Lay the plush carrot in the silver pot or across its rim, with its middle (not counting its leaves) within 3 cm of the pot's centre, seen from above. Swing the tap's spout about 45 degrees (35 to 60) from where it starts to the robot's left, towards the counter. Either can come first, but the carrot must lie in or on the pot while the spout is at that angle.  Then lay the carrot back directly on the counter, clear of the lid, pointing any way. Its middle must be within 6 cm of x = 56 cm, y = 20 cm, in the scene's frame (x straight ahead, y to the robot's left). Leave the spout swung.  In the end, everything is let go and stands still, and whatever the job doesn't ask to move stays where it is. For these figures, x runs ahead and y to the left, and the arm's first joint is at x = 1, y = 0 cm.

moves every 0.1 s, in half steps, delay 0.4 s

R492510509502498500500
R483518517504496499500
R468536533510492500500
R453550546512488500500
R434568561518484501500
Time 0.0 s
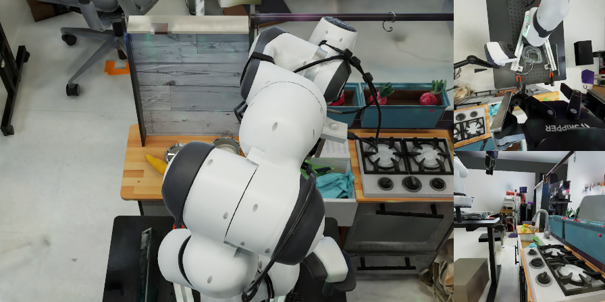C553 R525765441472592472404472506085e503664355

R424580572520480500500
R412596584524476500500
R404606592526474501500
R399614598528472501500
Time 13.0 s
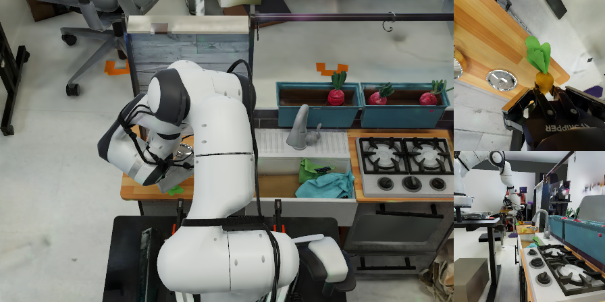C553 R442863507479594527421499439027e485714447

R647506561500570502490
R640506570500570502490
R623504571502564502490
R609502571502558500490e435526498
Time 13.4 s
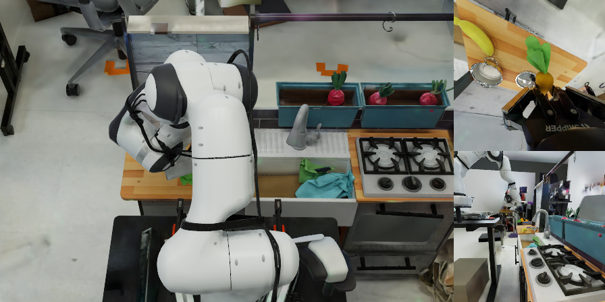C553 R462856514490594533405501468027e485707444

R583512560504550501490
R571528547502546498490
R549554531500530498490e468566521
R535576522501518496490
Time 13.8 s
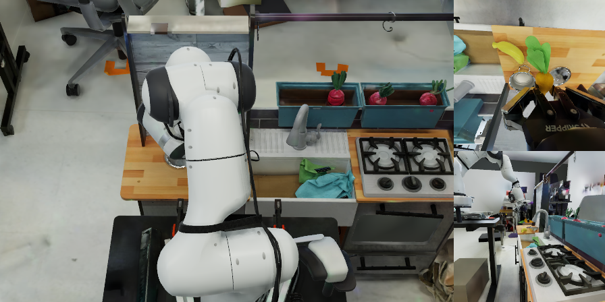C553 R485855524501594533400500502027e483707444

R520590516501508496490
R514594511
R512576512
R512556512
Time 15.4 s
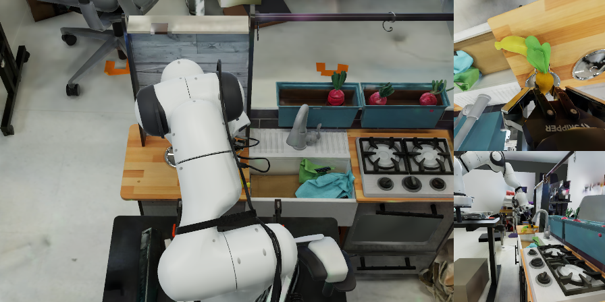C553 R496868530508594533403500523027e479721448

R499496496
R499496496
R499496496
R499496496
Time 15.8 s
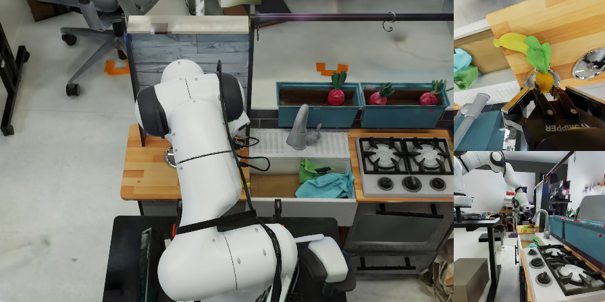C553 R495868531508594534403500522027e479721448

R499496496
R499496496
R499496496
R499496496
R499496496
R499496494
R499498494
R499498496
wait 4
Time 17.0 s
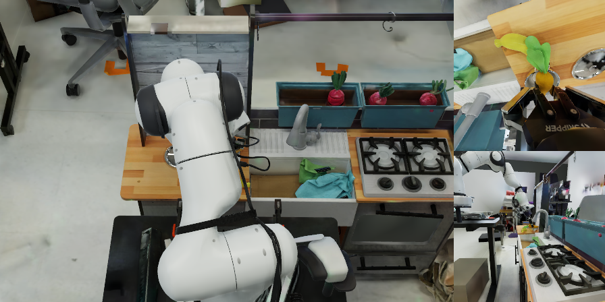C553 R495867530508594534402500522027e479721448

hold
R500504498
R501506496
R501506496
R500504498
R500504500500500502531
R500504500500500502531
R500504502500500502531
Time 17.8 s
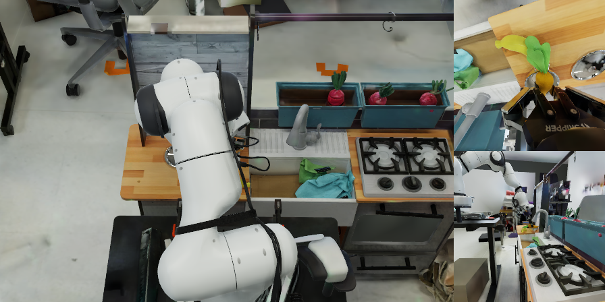C553 R495867529508594533402501522027e479720448

R500502502500500500523
R500502502500500500514
R500502502500500500506
hold
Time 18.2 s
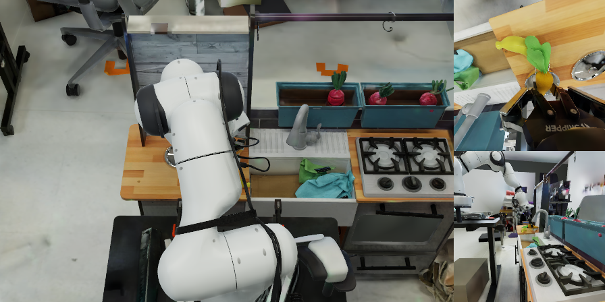C553 R495867529508594533402500522044e479720448

hold
hold
hold
hold
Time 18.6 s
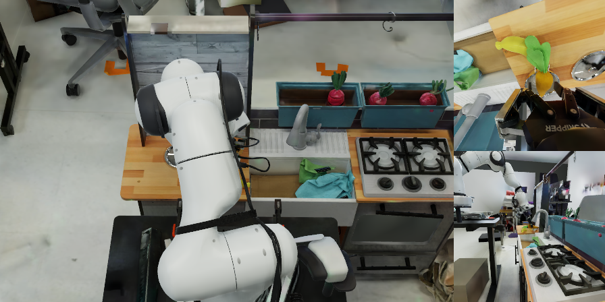C553 R495868529508594533402500522059e479720448

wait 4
R500486498
R499468494
R497438485
R494408477
R505376460498502502460
R515352448495506503460
R554344437487518506460
R586342430478528508460
R623364429474532510464
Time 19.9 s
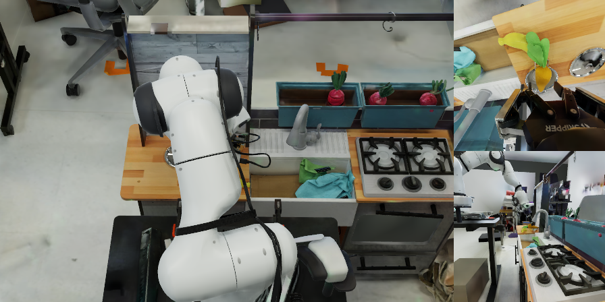C553 R496860530508594534402501521055e477713445

R642386432472532511473
R655422441471526513482
R659446453471522513491
R648468466476514512500
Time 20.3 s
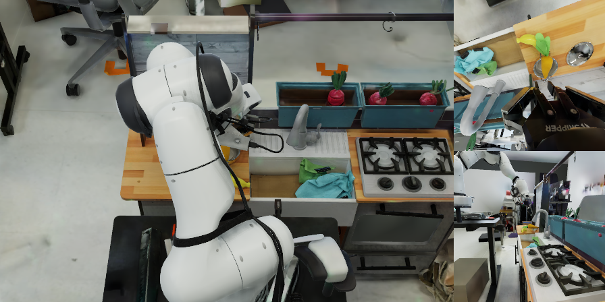C553 R508838526509596526404501529019e474699436

R638478480480510511500e579504524
R621490495484504509500e576518530
R611500504486502510500
R588512532491498506500
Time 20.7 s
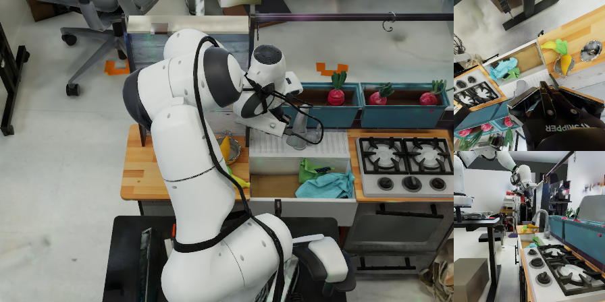C553 R534828516505599509408501540000e481692433

R571524556495496503500
R546532571
R529536578
R513530563500494498500
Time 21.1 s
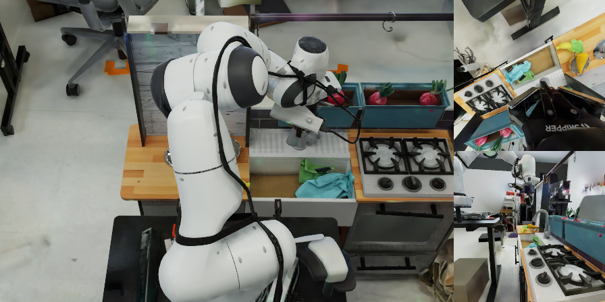C553 R553826512500600501410500544000e491694437

R506522548
R500512533
R497506526
R498502522
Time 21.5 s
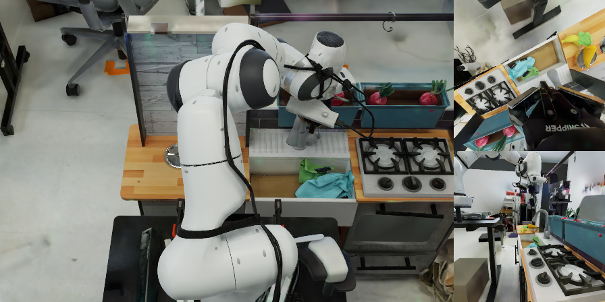C553 R559829519500600499410500543000e495699441

R497502518
R498504512
R499504506
R498504502
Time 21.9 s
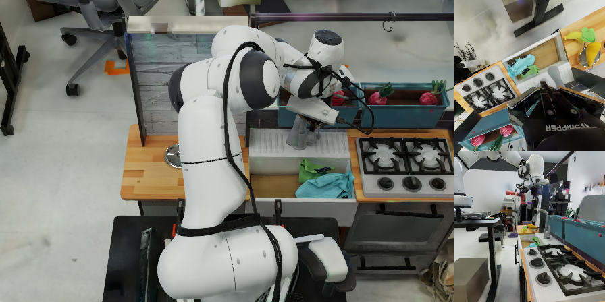C553 R559830522501600499409501542000e496702443

hold
hold
hold
hold
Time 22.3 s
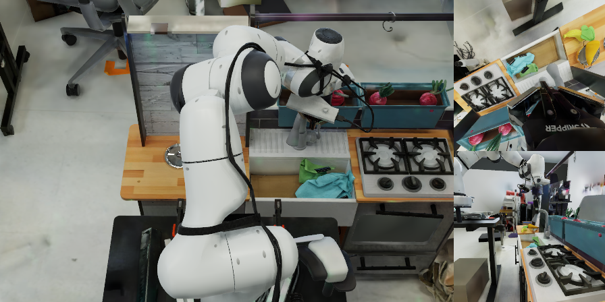C553 R559830523500600500409500541000e496703443

hold
R485498505500504500500
R470498509500510500500
R459498511500520500500
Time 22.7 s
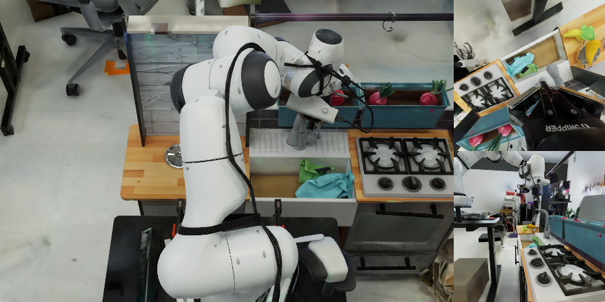C553 R559831523500600500409500542000e496703443

R455498512500528500500
R458498509498538498500
R464498506498544498500
R471498503498548498500
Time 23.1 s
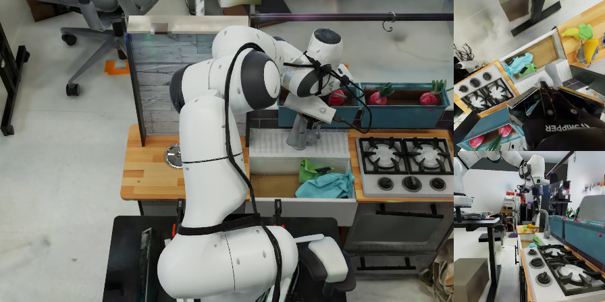C553 R556831524499600500411499546000e495703443

R475498504498548498500
R477498504496550497500
R477498506496550497500
R485498505498536498500
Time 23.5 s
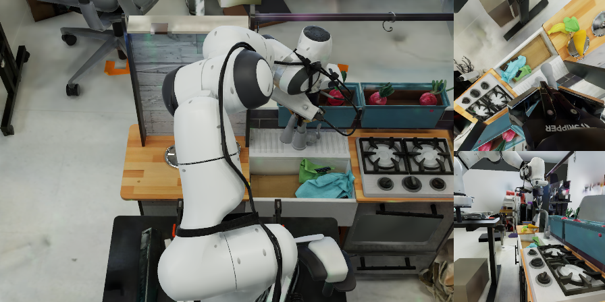C553 R550831527499600501423498564000e492704443

R488498508498532498500
R490498508498530498500
R492498509498530498500
R490498512499530496500
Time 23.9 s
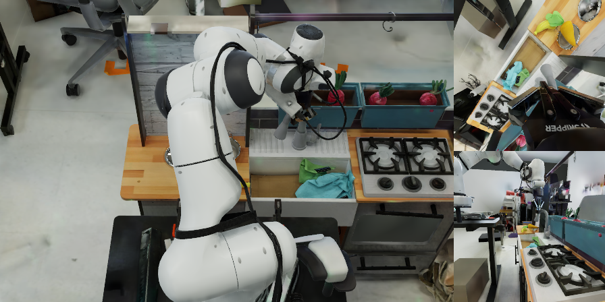C553 R546831528499600501441499581000e488705444

R490498512497530495500
R490498512497530495500
R494498511498524498500
R499498506498514498500
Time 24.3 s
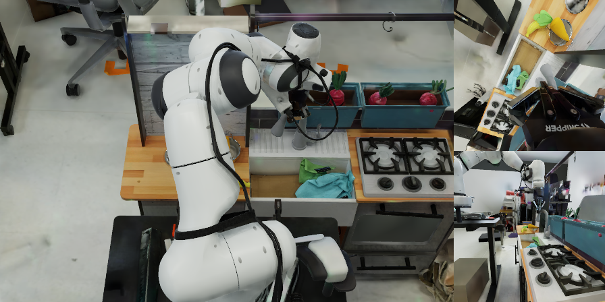C553 R544831530498600501454498589000e487706444

R504498501498506498500
R504498499
R504498499
R504498499
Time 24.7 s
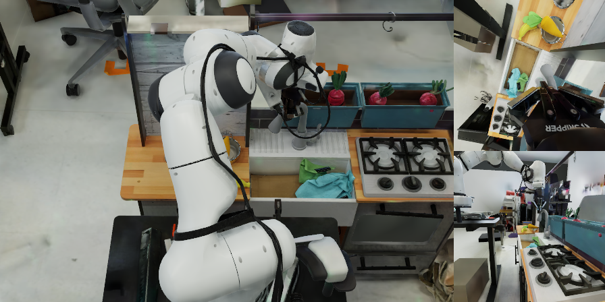C553 R542831531499600501466499594000e485707444

R502498498
hold
hold
hold
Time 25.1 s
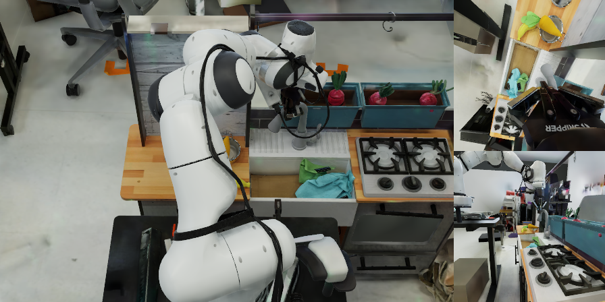C553 R542831531499600500467499594000e485708444

hold
hold
hold
hold
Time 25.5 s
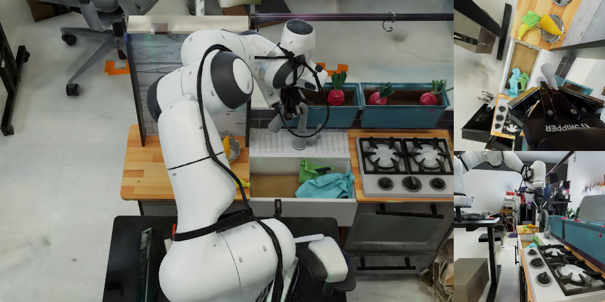C553 R542831531500600500467500594000e484708444

hold
R497498483500496498500
R492496468500492498500
R477496445503480494540
R463494426506470491540
R434498429513452486540
R406500434517440485540
R388504445519432483540
R379508452519428483535
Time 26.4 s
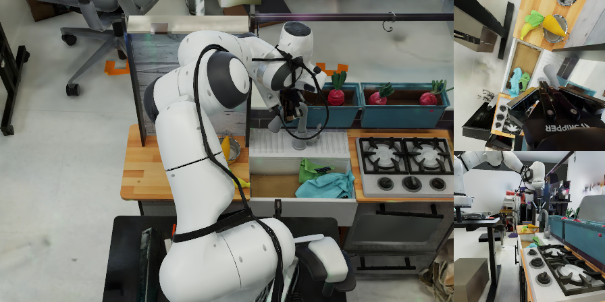C553 R541832528503600499462502593012e480707443

R381516460519428485526
R388520468519428485518
R391532482519430487509
R393540495518432489500
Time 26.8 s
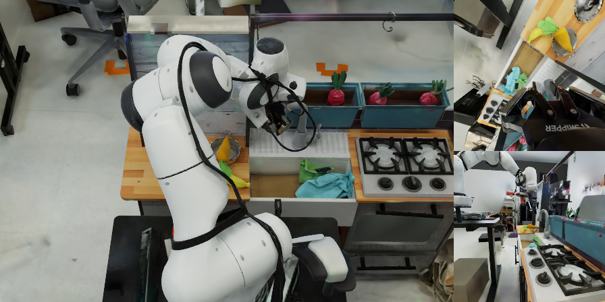C553 R528835523512599509437500578047e472702438

R401548509516436493500e557502524
R413550521516438493500e572516537
R440548526513448494500
R461548536513458494500
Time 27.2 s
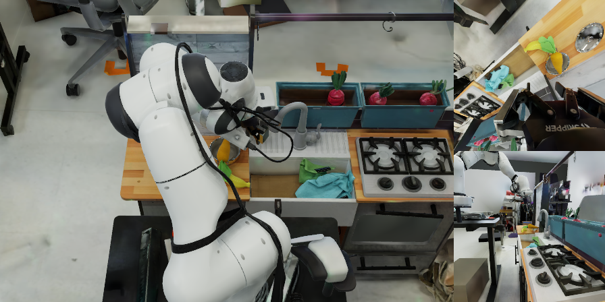C553 R509842521514597522415500553065e470701436

R481552537511470494500
R489558537509480494500
R496562534507486493500
R498564534505488493500
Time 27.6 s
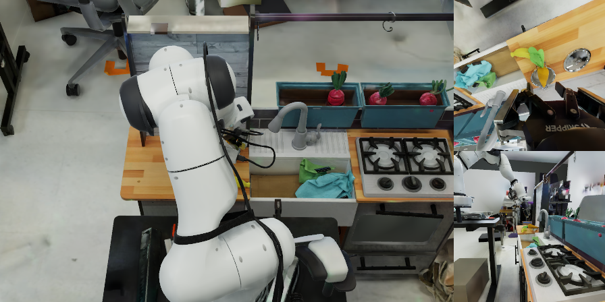C553 R496852522508595529405498531065e476704440

R498558532505490493500
R500552533507490493500
R501532529507490493500
R500516524507492495500
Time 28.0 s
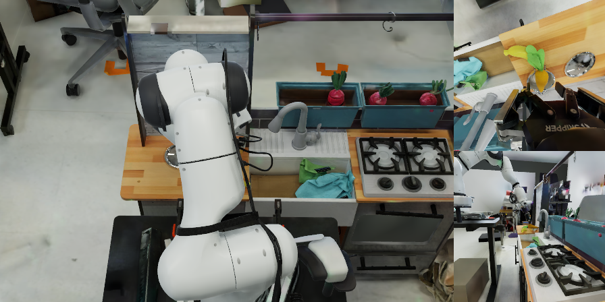C553 R495861524506595530404498526065e481712446

R500500520507492495500
R499492518507492495500
R497488516507492495500
R498488512505490495500
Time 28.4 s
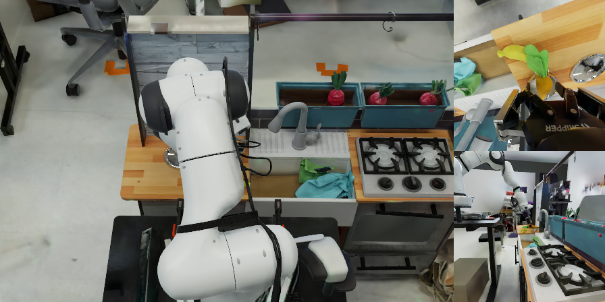C553 R495869526507595530403499526065e481719448

R499492508505492497500
R499494504502494498500
hold
hold
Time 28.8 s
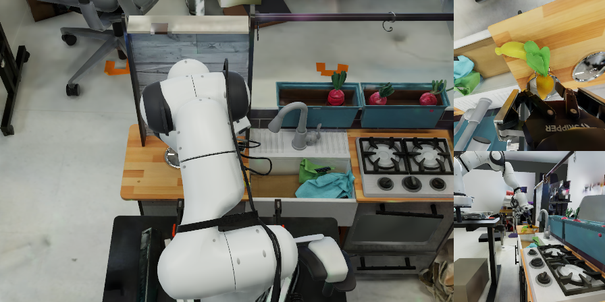C553 R495868528508594532403499525065e482720449

hold
R498498498
R496498497
R498498498
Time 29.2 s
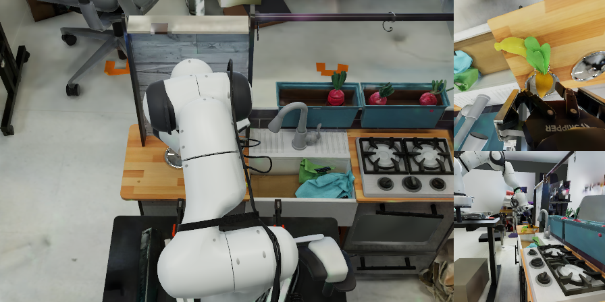C553 R495868529507594534402500522065e483720449

hold
hold
hold
hold
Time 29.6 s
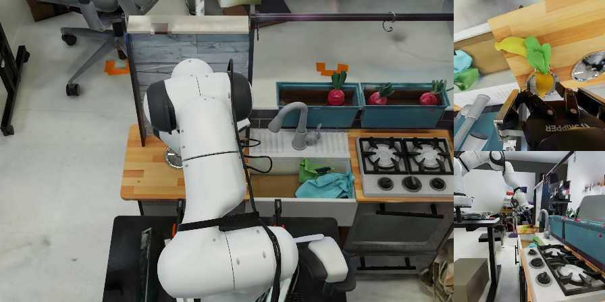C553 R495868529507594534402500522065e483720449

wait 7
R500498498500500500460
R500498498500500500460
R500498498500500500460
R500498498500500500460
R500498498500500500460
R500498498500500500467
R500500498500500500474
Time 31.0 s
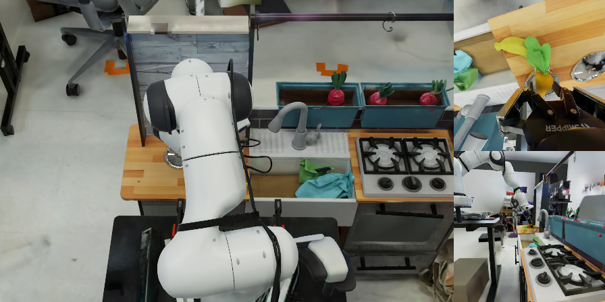C553 R495868529507594534402500522043e483720449

R500500500500500500474
R500500500500500500474
hold
hold
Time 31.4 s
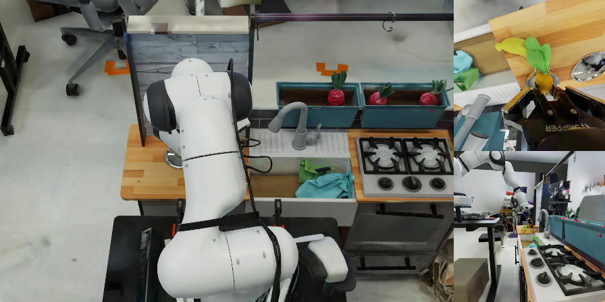C553 R495868528507594534402500522027e483719449

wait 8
R498484500500504500490
R498468498500506500490
R488448490500516500490
R477432482498526500490
R440444463498544502490
R406462448497558504490
R380482436500566502490
R370498432500572500490
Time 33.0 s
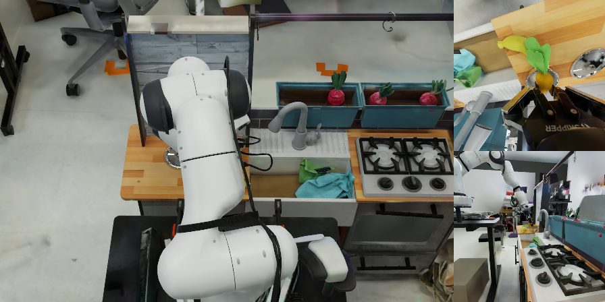C553 R496863529510593534403501526027e476716445

R378508435503574496490
R386514445503576494490
R402518458505572493490
R410518470505568493490
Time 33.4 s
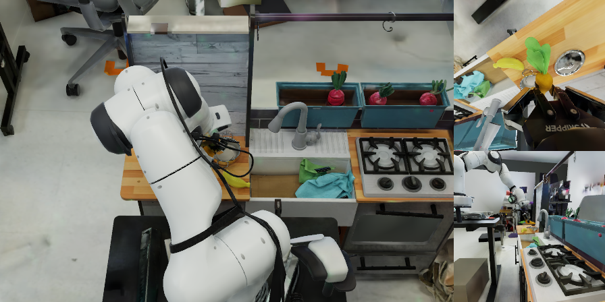C553 R479857519516595527415499553027e453714432

R431534486505552493490
R445548500503536494490
R467566514503520496490
R482576523503512496490
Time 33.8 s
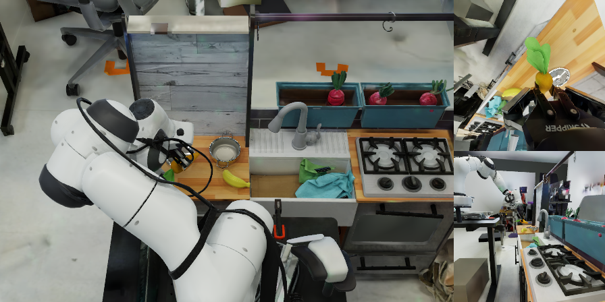C553 R461858507526595518441500580027e432721413

R487578526
R484578523
R479558525e508552526
R477540524e508534522
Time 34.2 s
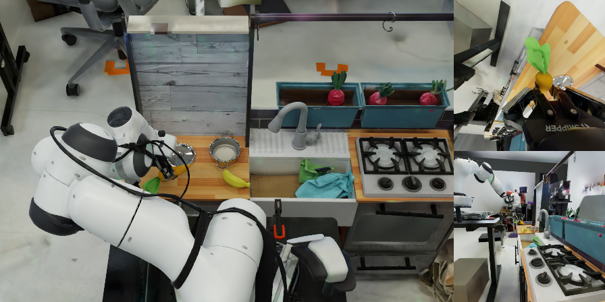C553 R456864504531594516453500588027e426729407

R475524526
R475514526
R475512524
R476512520
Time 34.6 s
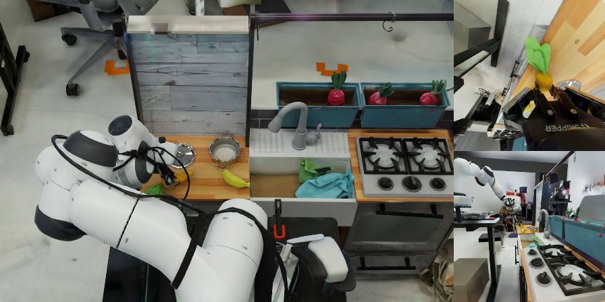C553 R458872504533593514455502589027e426735408

R481512517
R490510512
R499508508
R501506504
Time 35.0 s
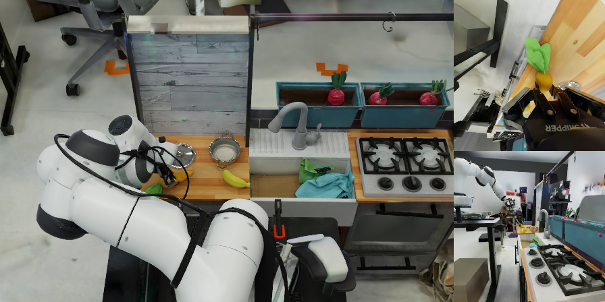C553 R456873506531594515455501589027e426736410

hold
hold
hold
hold
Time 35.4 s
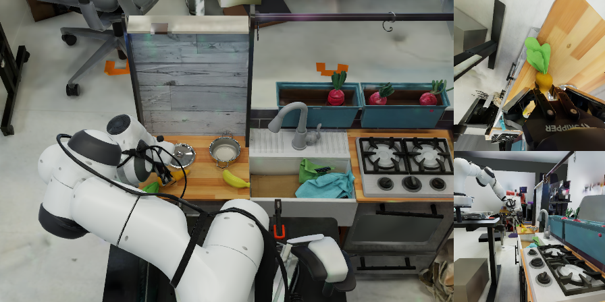C553 R454874507531594516455500589027e426737410

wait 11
R500498498500500500532
R500498498500500500532
R500498498500500500531
R500498498500500500523
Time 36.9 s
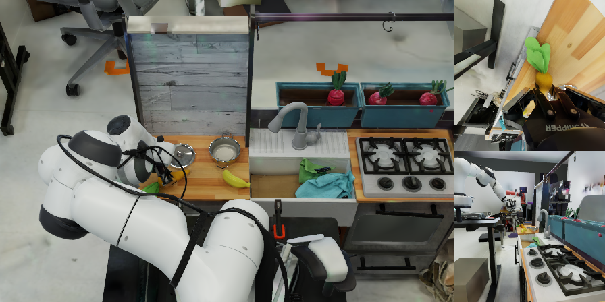C553 R455874507531594516455500589027e426738411

R500498498500500500515
R500498498500500500506
hold
hold
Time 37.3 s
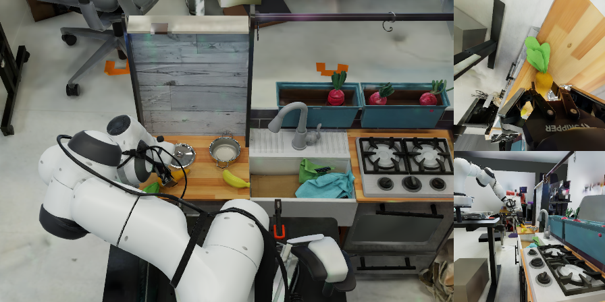C553 R455874507531594516455500589052e426738411

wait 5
R498484498
R495468495
R489442494
R483418491
R477396484
R470380472493502503500
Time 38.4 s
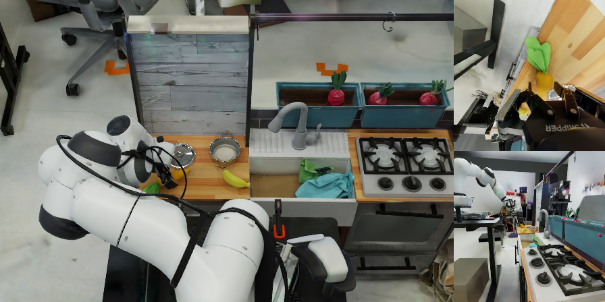C553 R455874507531594516454500589059e426737409

R469382468493502503500
R468390464493504503500
R475412467493504503500
R481430470493504503500e509436471
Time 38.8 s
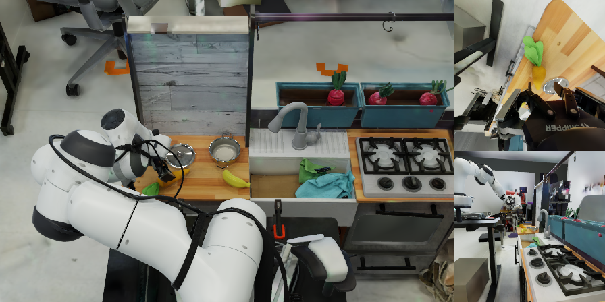C553 R452861508532593519453498588059e425730405

R490458478493502503500e511456486
R497476485494502501500
R500488490494504501500
R499490494496504501500
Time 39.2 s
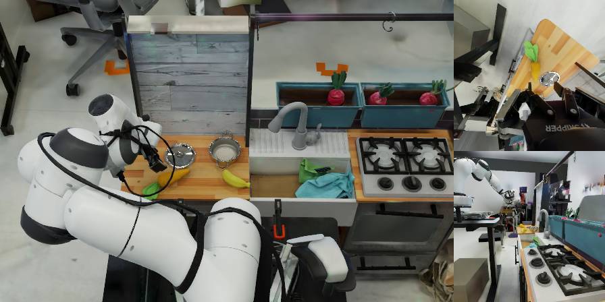C553 R447847505531593519453498588059e424720398

R496492497
R494492497
R492492499
R492492501
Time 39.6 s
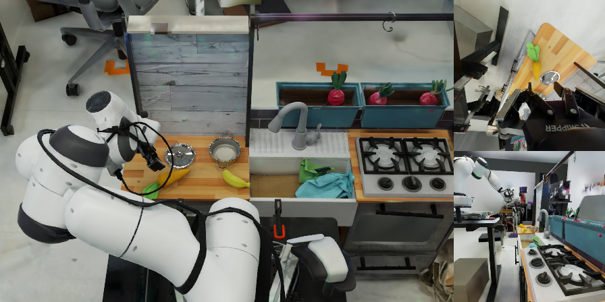C553 R447845503531593518453499588059e425717397

R494496501
R495498503
R497502504
R499502504
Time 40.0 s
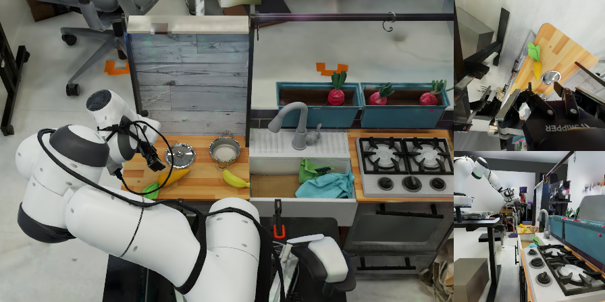C553 R447844503531594516454500589059e425716397

R499502504
R499502504
R499502504
R500502502
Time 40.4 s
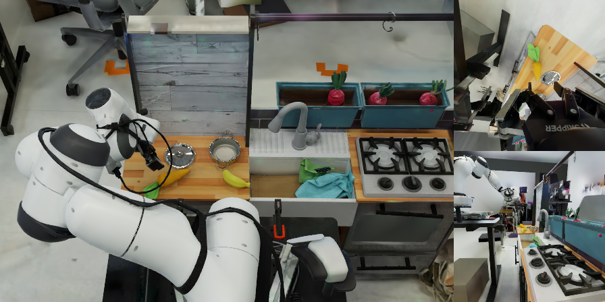C553 R447844503530594516455500589059e425716397

R502504502
R502504502
R502504502
R502504502
R502504502
R502504502
R502504502
R502504502
R502504502
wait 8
